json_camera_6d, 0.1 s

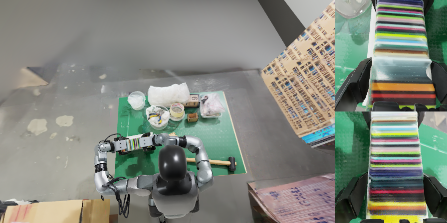R -143 187 1054, -71 25 66, -16 -97 20, 68. L -232 201 1048, 67 5 74, 16 96 -21, 68. Camera 1052, 0 -51 -86
{"right": {"position": [-0.143, 0.187, 1.054], "rotation": [-0.685, -0.036, -0.728, -0.161, -0.967, 0.199], "gripper": 0.068}, "left": {"position": [-0.232, 0.201, 1.048], "rotation": [0.723, -0.258, -0.641, 0.158, 0.965, -0.210], "gripper": 0.068}}

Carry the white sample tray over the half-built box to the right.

{"right": {"position": [-0.135, 0.179, 1.042], "rotation": [-0.699, -0.086, -0.710, -0.081, -0.977, 0.197], "gripper": 0.028}, "left": {"position": [-0.223, 0.186, 1.041], "rotation": [0.705, -0.194, -0.682, 0.084, 0.978, -0.191], "gripper": 0.029}}
